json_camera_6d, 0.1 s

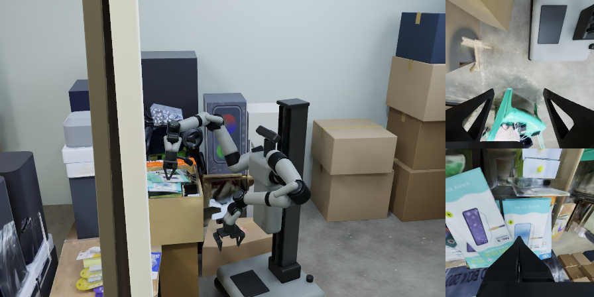R -262 141 1896, -14 97 18, 14 20 -97, 0. L 30 459 1839, 1 93 36, 91 -15 38, 90. Base. Camera 1088, 0 -94 -34
{"right": {"position": [-0.262, 0.141, 1.896], "rotation": [0.980, 0.107, 0.165, 0.142, 0.196, -0.970], "gripper": 0.000}, "left": {"position": [0.030, 0.459, 1.839], "rotation": [-0.405, -0.328, 0.853, 0.914, -0.152, 0.376], "gripper": 0.090}, "base": [0.000, 0.000, 0.000]}

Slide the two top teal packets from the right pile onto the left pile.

{"right": {"position": [-0.267, 0.145, 1.900], "rotation": [0.982, 0.109, 0.152, 0.128, 0.197, -0.972], "gripper": 0.000}, "left": {"position": [0.030, 0.459, 1.839], "rotation": [-0.405, -0.328, 0.853, 0.914, -0.153, 0.375], "gripper": 0.089}, "base": [0.000, 0.000, 0.001]}
